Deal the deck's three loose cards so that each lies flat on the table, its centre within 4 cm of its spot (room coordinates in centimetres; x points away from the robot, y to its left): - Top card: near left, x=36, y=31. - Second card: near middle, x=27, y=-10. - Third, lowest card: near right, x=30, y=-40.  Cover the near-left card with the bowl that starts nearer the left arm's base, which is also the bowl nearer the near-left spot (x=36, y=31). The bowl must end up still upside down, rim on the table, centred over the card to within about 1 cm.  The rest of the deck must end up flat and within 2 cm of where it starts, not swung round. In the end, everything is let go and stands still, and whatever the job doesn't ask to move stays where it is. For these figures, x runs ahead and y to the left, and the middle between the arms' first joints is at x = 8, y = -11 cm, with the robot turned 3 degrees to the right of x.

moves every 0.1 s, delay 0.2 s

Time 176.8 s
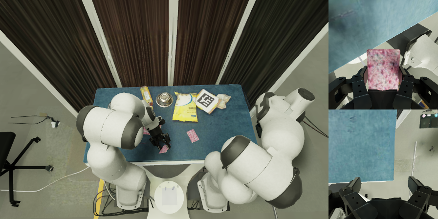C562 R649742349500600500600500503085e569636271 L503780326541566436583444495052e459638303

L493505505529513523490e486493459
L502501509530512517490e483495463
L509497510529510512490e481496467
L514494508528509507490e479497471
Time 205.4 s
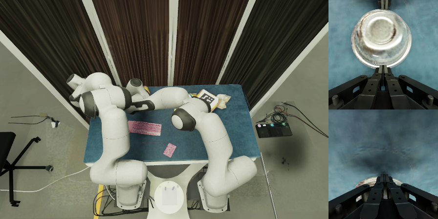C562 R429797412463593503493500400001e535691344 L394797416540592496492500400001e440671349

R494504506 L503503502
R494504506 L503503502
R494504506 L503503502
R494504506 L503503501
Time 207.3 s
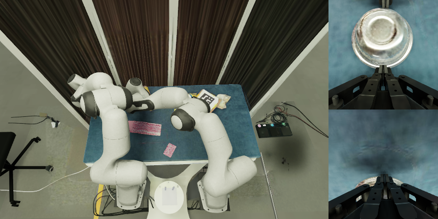C562 R429797413464593502493500400001e534693344 L394797417537593499494501400001e441671348

R499503503 L499503499
R503502502 L495503499
R505502503 L493503500
R507502504 L492503501
R508502506 L492503502
R508502509 L492503503
R507502509 L493503503
R505501507 L493502503
R500500505 L494500504
R496499504 L496498505
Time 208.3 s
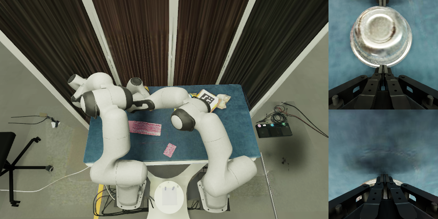C562 R430798415464593503492500400001e534693344 L394798416537593498494500400001e441671349

R494499504 L498498505
R492500504 L500498505
R490500504 L501498505
R489500503 L503498505
R489500503 L503498505
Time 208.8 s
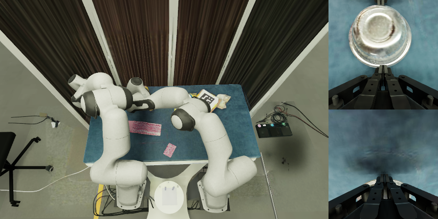C562 R431798415464593503492500400001e534693344 L394798416537593498494500400001e441671349

R489500503501499503499 L503498504
R489500503501499503499 L503498504
R489500503501499503499 L503498504
R489500503501499503499 L503498504
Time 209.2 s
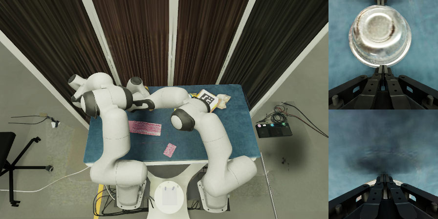C562 R430798415465594502492500400001e534693344 L394798416537593498494500400001e441671349

R489500503501499503499 L503498504
R489500503501499503499 L503498504
R489500503501499503499 L503498504
R489500503501499503499 L503498504
R489500503501499503499 L503498504
R489500503501499503499 L503498504
R489500503501499503499 L503498504
R489500502501499503499 L503498504
R487497502501499503499 L506500505
R484494501501499503499 L510501506
R482493500501499503499 L512502506
R480492500501499503499 L514502505
R480492499501499504499 L514500504
R480492499501499504499 L514497503
R480493499501499504499 L513495502
R480493499501499504499 L513492502499501497499
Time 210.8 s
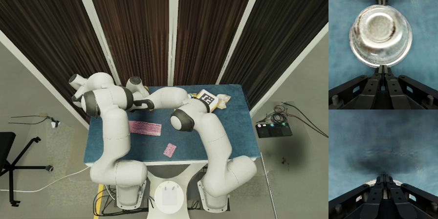C562 R430798415466594502493500400001e534694344 L394798417536593498494500400001e442671349

R480493499501499505499 L513490501499501497499
R480493499501500505499 L513488501499501497499
R480493499501500505499 L513486501499502497499
R480493499501500505499 L513486501499502497499
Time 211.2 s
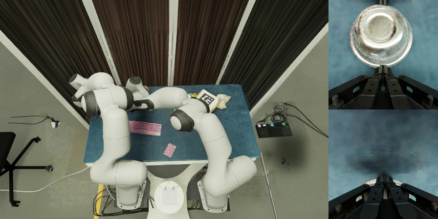C562 R430798415467594502493500400001e533694344 L394798417535594499495500400001e442671349

R480493499501500505499 L513486501499502497499
R480493499501500505499 L513487500499502497499
R480493499501500505499 L513488499499502497499
R480493499501500505499 L512489499499502497499
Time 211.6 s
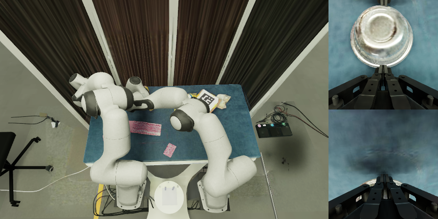C562 R430798416467594502493500400001e533694344 L394797418535594499495501400001e442671349

R480493499501500505499 L512490498499502497499
R480493499501500505499 L512490498499502497499
R480493499501500505499 L512490498499502497499
R480493499501500505499 L512490498499502497499
R480493499501500505499 L512490498499502497499
R480493499501500505499 L512490498499502497499
R480493499501500505499 L512490498498502497499
R480493499501500505499 L512490498498502497499
R480493499501500505499 L512490498499502497499
R500500500500500500499 L500500500500500500499
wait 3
L500498501
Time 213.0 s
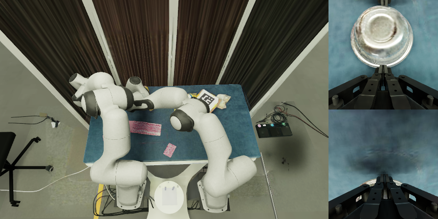C562 R430798416467594502493500400001e533694344 L394797418535594499495501400001e442671349

R489494499500500503499 L507498501499502498499
R478488498501500505499 L514498500499503496499
R476482498500500505499 L516494500499503496499
R474476498500500505499 L518490500499502496499
R471469497501500505499 L520483498499502496499
R468463496501500506499 L522476495499502496499
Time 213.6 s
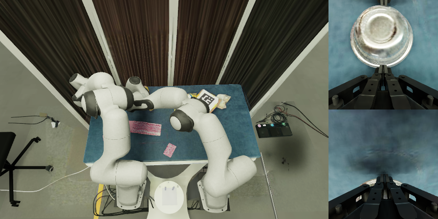C562 R430798415467595502493500400001e533694344 L395798418535594499495501400001e442670348

R468462488501500506499 L523475486499502495499
R468462481501501507499 L523475477498501495499
R469466471501501507499 L522481465498501494499
R470470463501501507499 L523485456498501494499
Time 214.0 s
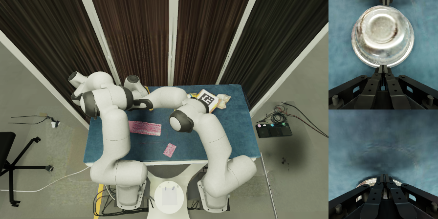C562 R429794415469595502495500400001e532692343 L393794418533594499494501400001e442668347

R471473456501500508499 L524489449498501494499
R471475453501500508499 L525492446499501494499
R472476451501501509499 L525492444499502494499
R472475450502501509499 L526493443500502493499
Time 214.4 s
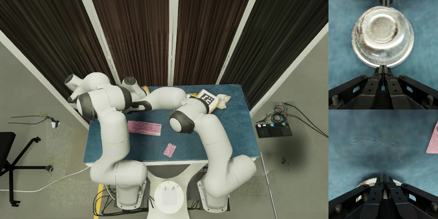C562 R427792406470595500497499400001e532687340 L391791409533594499497500400001e442663342

R472475450502501509499 L526492443500502493499
R472474450502501509499 L527492442500502493499
R472474451502501509499 L527492443500502493499
R472474452502501509499 L528492444500503493499
